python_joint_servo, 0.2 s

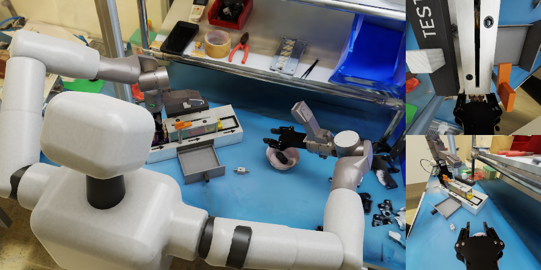R joints 42 58 -42 -67 40 0 71, 507 -257 121, 28 85 -45, 95 -31 1, 40. L joints -117 16 133 -89 -115 60 -4, 429 100 85, 0 1 -100, -83 -56 -1, 53. Camera -310 -292 1108, 60 19 -78, 31 -95 0
right.servo_j([0.730, 1.006, -0.739, -1.162, 0.702, 0.000, 1.231])
right.gripper.move(0.040)
left.servo_j([-2.047, 0.284, 2.324, -1.561, -2.013, 1.043, -0.074])
left.gripper.move(0.053)

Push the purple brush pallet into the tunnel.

left.servo_j([-2.085, 0.390, 2.342, -1.697, -2.020, 0.969, -0.001])
